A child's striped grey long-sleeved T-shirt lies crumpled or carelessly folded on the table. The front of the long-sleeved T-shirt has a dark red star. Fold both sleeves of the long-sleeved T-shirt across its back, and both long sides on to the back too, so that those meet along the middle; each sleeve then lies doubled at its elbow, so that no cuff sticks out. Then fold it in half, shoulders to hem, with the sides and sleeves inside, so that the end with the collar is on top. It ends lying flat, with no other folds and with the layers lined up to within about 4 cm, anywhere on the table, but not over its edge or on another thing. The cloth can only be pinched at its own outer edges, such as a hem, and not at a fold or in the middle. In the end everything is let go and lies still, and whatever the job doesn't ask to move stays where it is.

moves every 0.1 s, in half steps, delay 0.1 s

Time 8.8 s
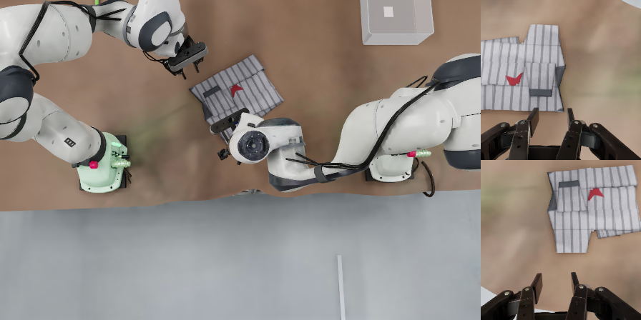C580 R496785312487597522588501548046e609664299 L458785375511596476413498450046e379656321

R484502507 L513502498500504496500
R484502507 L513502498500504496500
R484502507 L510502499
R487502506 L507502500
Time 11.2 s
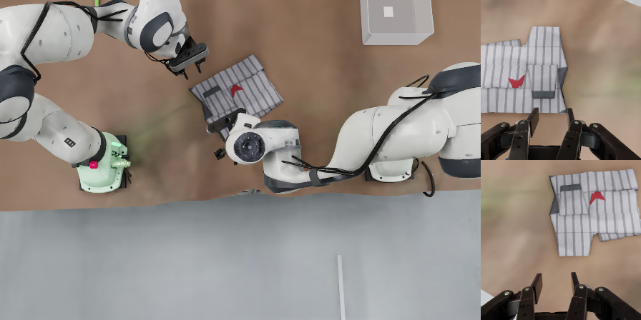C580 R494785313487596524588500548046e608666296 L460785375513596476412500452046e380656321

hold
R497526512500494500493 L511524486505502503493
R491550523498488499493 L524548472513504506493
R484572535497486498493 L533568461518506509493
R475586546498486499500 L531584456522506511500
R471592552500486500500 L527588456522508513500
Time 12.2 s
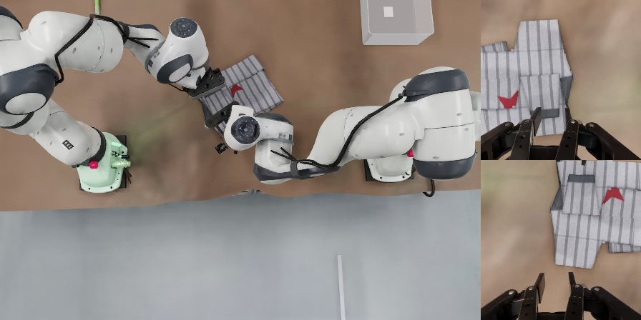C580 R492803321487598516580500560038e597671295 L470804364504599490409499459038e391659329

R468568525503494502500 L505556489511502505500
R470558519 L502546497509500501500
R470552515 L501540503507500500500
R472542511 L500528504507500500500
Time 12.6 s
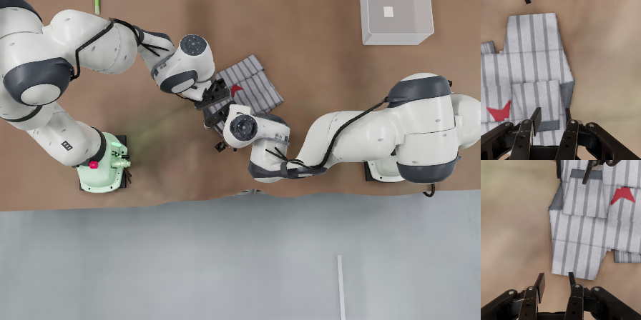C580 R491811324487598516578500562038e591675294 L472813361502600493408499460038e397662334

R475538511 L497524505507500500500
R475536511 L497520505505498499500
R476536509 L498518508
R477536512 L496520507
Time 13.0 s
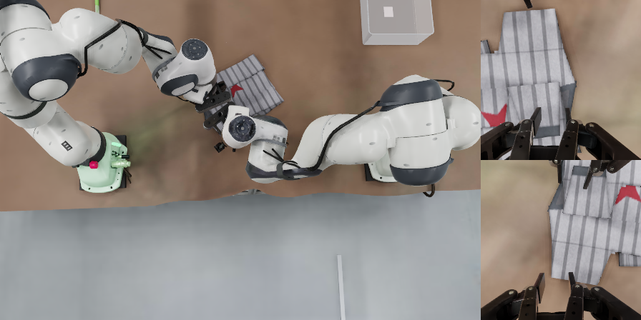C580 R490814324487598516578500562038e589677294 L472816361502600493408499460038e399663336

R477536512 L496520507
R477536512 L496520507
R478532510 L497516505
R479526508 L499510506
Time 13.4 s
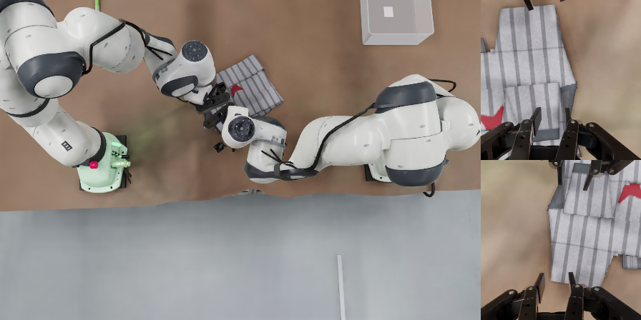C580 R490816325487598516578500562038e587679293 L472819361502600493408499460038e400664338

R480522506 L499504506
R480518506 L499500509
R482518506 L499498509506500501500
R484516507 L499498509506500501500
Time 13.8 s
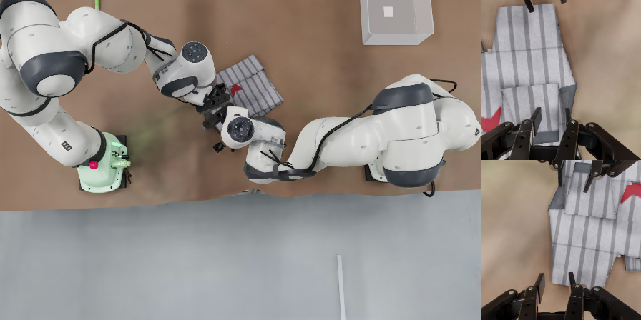C580 R488818325487598517578500562038e586680293 L471819361502600493408499460038e401665338

R490512505 L499498506
R493506503
hold
hold
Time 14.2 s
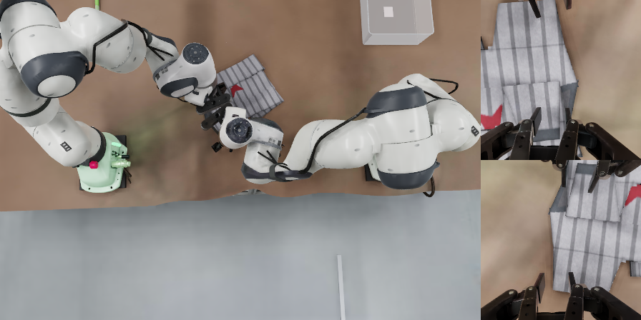C580 R487820326486597518578500562038e584682292 L472819362502600495408500460038e401665338

R502496497
R504496498
R504496498
R504496498
R504496498
R504496498
R504496498
R504496498
R504496498
R504496498
R504496498
R505498499
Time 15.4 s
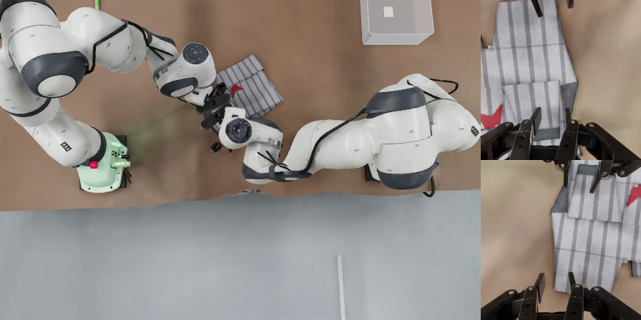C580 R487819326486597518578500562038e584682292 L472819362502600495408500460038e401665338

R504500500
R506502501
R506502501
R506502501
R504500500
hold
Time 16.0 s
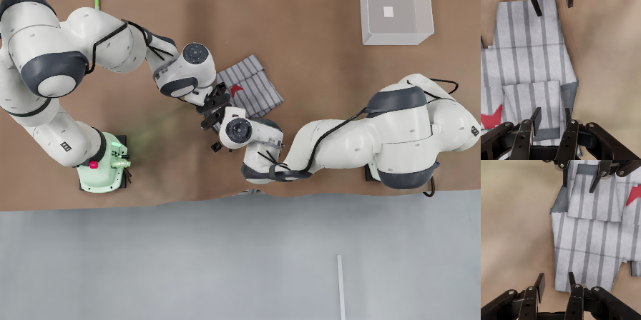C580 R487819326486597517578500562038e584682292 L472819362502600495408500460038e401665338

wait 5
R502506501 L498506499
R502512501 L498510499
R502516501 L500514500
R500520500 L500518500
R497524501 L502524501
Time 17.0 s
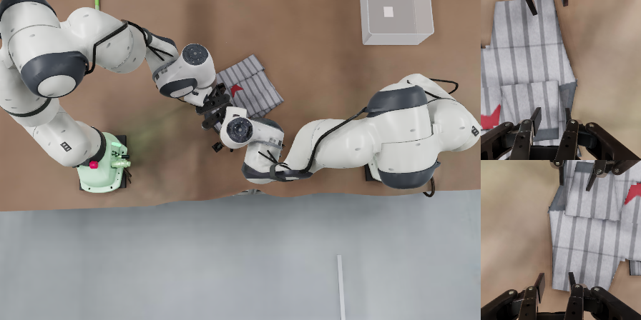C580 R488820325487598517578500562038e584682292 L471820362501600496408499460038e401665338

R493524503 L504526500
R491526506 L504530500
R489530510 L507534500
R488532512 L507536500
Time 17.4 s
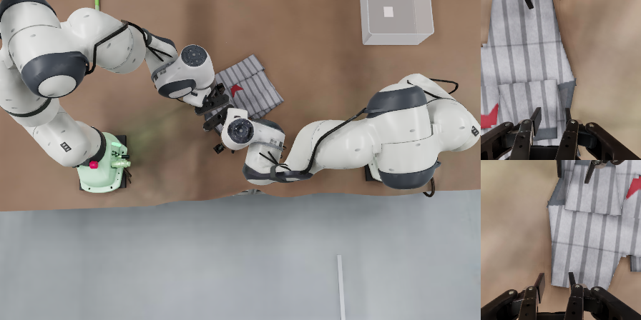C580 R489821324487598516578500562038e584682292 L470820362501600497408500460038e402665338

R487534513 L508540498
R487536513 L510542499
R500500500500500500500 L500500500500500500500
R500500500 L500500500
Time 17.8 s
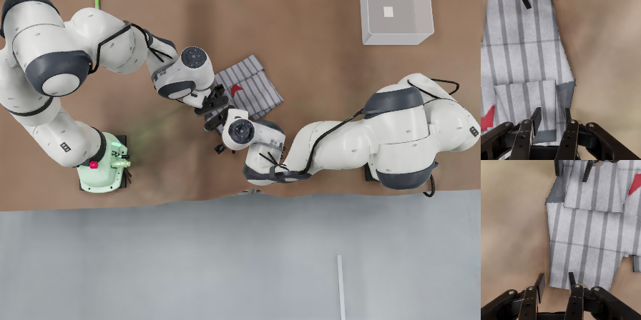C580 R490823325487598516578500562038e583683292 L470822362501600497408500460038e403666339

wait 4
R495500504 L500502500
R490502505502500501500 L502504501
R486502508 L502506501497500501500
R480502509503500502500 L503508502
R480506509 L503512502
R480510506 L503514502
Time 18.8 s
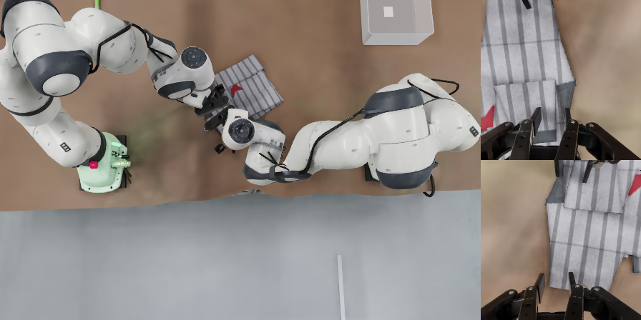C580 R490823325487598516578500562038e583683292 L470822362502600497408500460038e403666339

R480512506 L503518502
R480516506 L503522502
R480520506 L503526502
R480522506 L503528502
R480526506 L504532500
R480528506 L506534501
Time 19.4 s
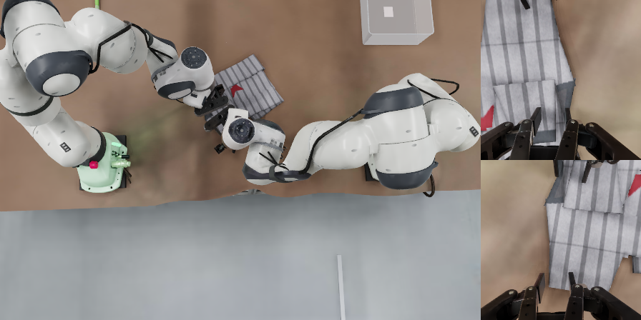C580 R490823325487598516578500562038e583683292 L470822362501600497408500461038e403666339

R480526506 L506534501
R477522507 L508532502
R476520509 L509528501
R474518508 L511526502
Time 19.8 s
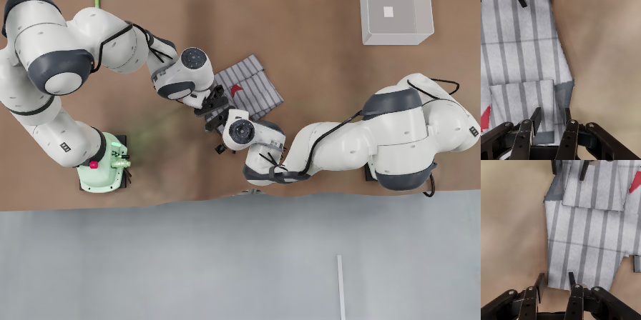C580 R490824325488598516578500562038e582684292 L469824362501600497408500461038e403666340

R474518508 L511524502
R477516507 L511524502
R482514506 L511522502
R500500500 L500500500500500500500
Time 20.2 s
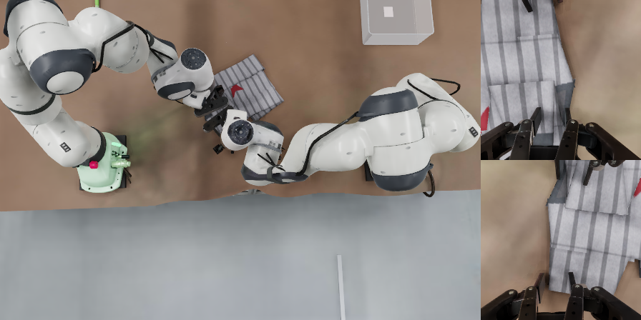C580 R487825325486598517578501562038e581685292 L470824362502600497408500460038e404667340

R500500500 L500500500
R505500499
R505500499
R507500500
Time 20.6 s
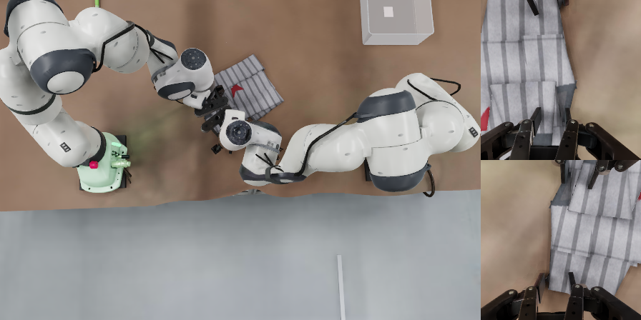C580 R486825325485597517578501563038e581686291 L470824362502600497408500460038e404667340

R507500500
R507500500
R507496500 L500496500
R507490500 L500490500
R505490499 L502490501
R505488496 L505488503
R505488496 L505488503
R505488496 L503488502
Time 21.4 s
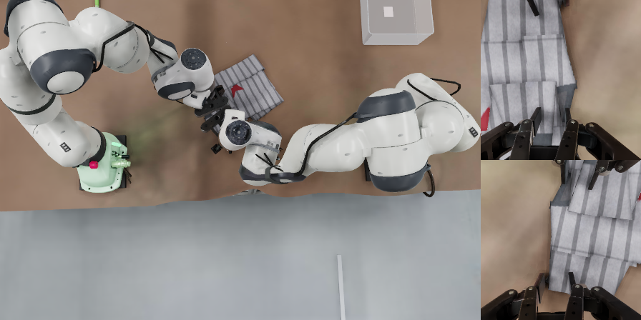C580 R486825326486597517578501563038e581686291 L470824362502600497408501460038e404667340

R503488495 L503488502
R503488495 L502490501
R502488497 L502490501
R501490498 L502490501
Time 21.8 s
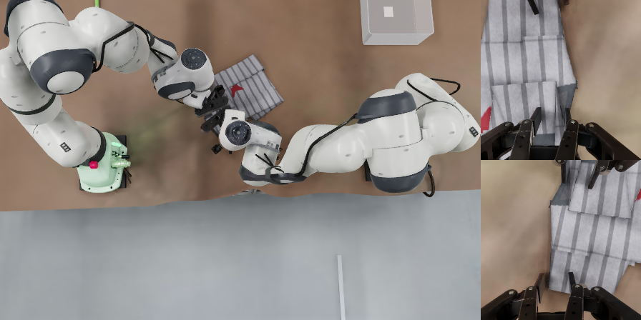C580 R487825325486598517578500563038e581686291 L470824362502600497408501460038e404667340

R501492498 L502490501
R500494500 L502490501
R501494498 L501492498
R501496498 L499492497
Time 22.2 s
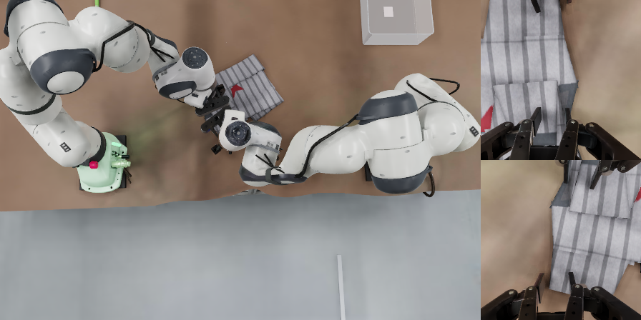C580 R486824325486597518578500563038e581686290 L470824362501600497408500461038e404667340

R501496498 L497494498
R501496498 L497494498
R503496499 L497494501
L496496500
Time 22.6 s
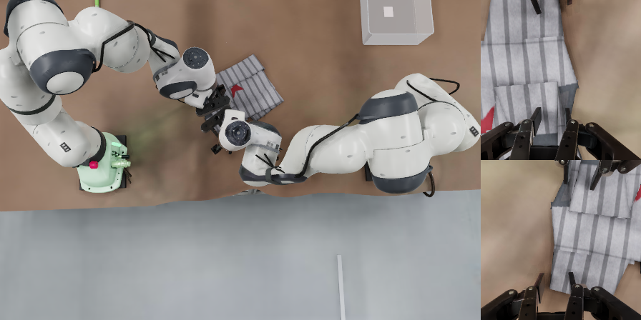C580 R486824325486598517578500562038e582685291 L471823362501600497408500461038e404666340

L496496500
L496498500
R503502502 L496500500
R503502502 L494502499
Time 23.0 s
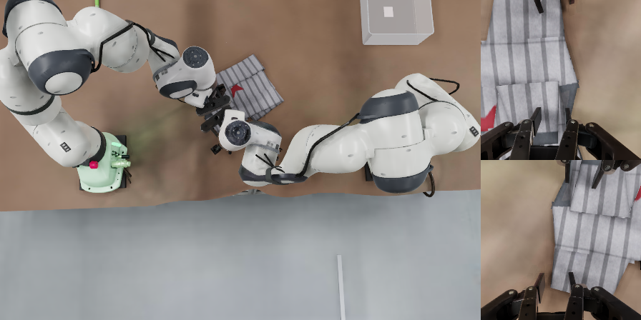C580 R486824325486598517578500562038e582685291 L471823362501600497408500460038e403666340

R503502502 L495502497
R503502502 L497502498
R503502502
hold
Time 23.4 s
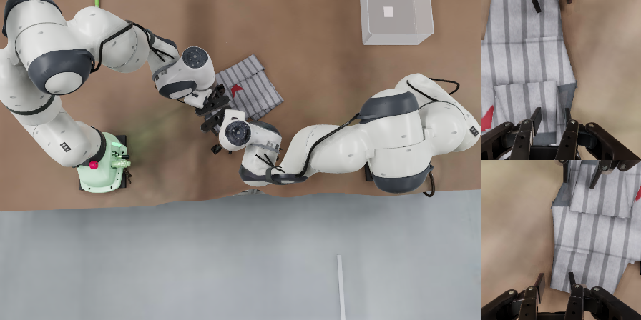C580 R486824325486598517578500562038e582685291 L470823362501600496408499460038e403666340

hold
hold
hold
hold
R497500501499500502462 L502500501501500498462
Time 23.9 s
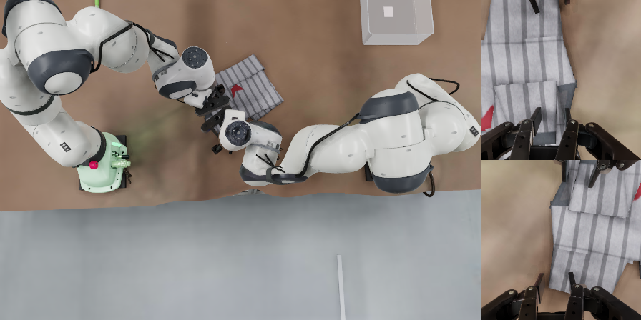C580 R487824325487598517578500562038e582685291 L470823362501600496408500460038e403666340

R496500500499500502462 L502500501501500498462
R496502500499500502464 L502500501501500498464
R494502499499500502482 L502500501501500498481
R493502500499500502488 L502500501500500500489
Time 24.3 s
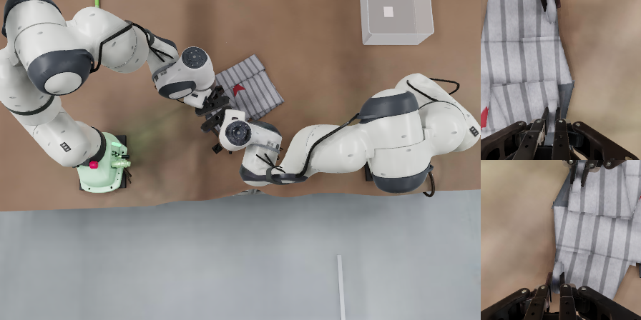C580 R487824325487598517578500562013e582685291 L470823362502600497408500460012e403666340

R491504499499500502488 L502500501500500500489
R491504499499500502488 L502502501500500500489
R489506498
R489504498
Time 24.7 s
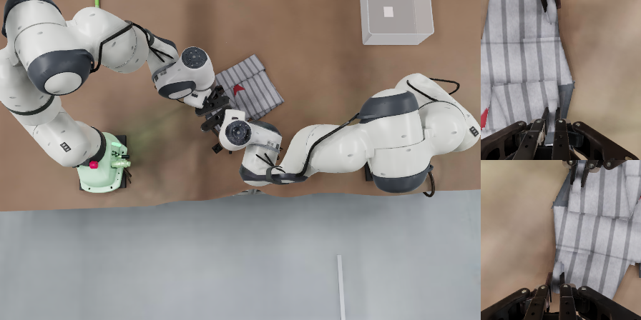C580 R487824325487598517578500562013e582685291 L470823362502600497408500460012e403666340

R489504498
R489504498
R489504498
R489504498
R489502498
R489502498
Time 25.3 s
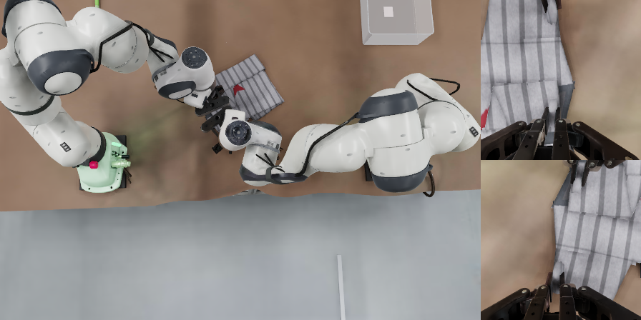C580 R486824325486598517578500562013e581685291 L470823362502600497408500460012e403666340

R491502499
R493502500
R497504501
R499504502
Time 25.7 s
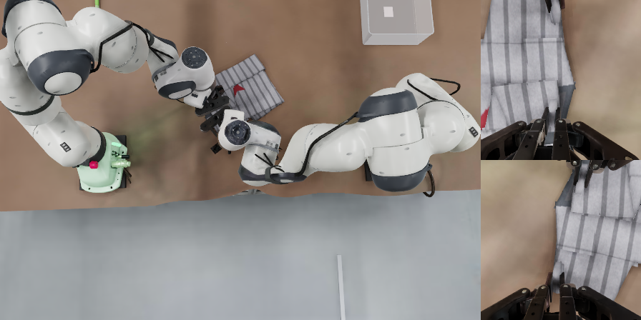C580 R485824325486598517578501562013e581685291 L470823362502600497408500460012e403666340

R499506502
R499506502
R499504502
R499504502
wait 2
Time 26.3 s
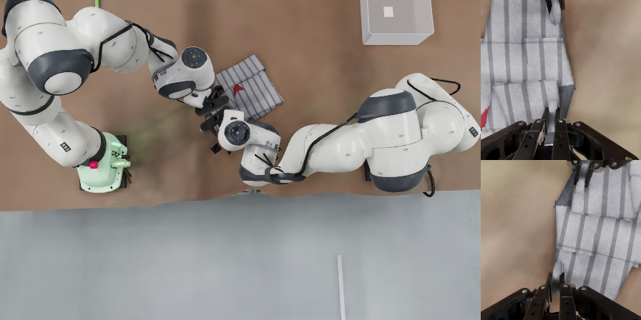C580 R485825325486598517578500562013e581686291 L470823362502600497408500460012e403666340

hold
hold
hold
R500484500 L501480503
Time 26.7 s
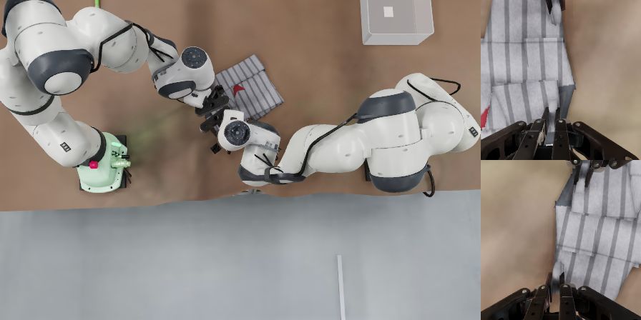C580 R485825325486598517578501562013e581686291 L470823362502600497408500460012e403666340

R500468500 L500458504
R503456499 L495440511
R507448497 L488424516
R511444493 L479414523
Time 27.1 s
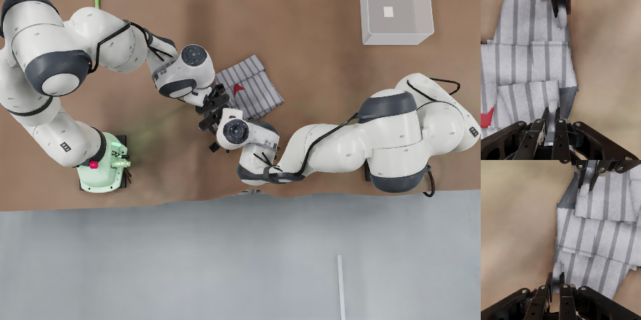C580 R484822326485597518579501562013e582685291 L471819363503600497408501460012e401664338

R515444490 L473412526
R517456491 L474434517
R520468494 L477456507
R523480497 L479478496
